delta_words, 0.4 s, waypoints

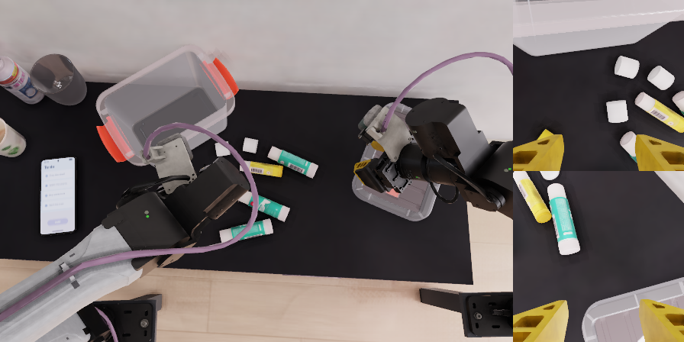R 204 643 182, -46 83 32, 63 5 78, 48. L -102 637 134, -2 86 51, 91 -20 37, 47. Camera 771, 0 97 23, 100 0 0

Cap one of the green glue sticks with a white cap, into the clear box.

R left 89 down 68 away 7 tipaway 6 ccw 13 tipleft 4 L right 40 down 65 away 8 tipaway 2 ccw 7 tipright 2 close 1
